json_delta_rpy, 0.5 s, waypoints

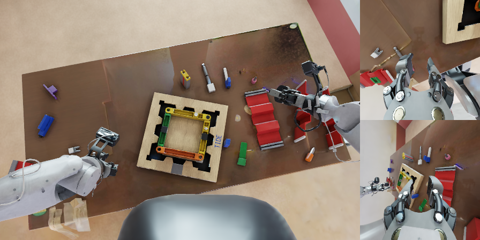R 545 -291 170, 50 69 -52, 25 -69 -68, 37. L 290 264 83, 23 -8 -97, -36 -93 -1, 35. Camera 190 16 1005, 28 1 -96, 4 -100 0

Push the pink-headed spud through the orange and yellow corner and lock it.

{"right": {"position": {"x": -0.1, "y": 0.0, "z": -0.1}, "rotation": {"roll": 0.1, "pitch": 0.0, "yaw": 0.0}}, "left": {"position": {"x": -15.0, "y": 77.5, "z": -11.7}, "rotation": {"roll": 0.0, "pitch": 0.0, "yaw": 25.3}}}
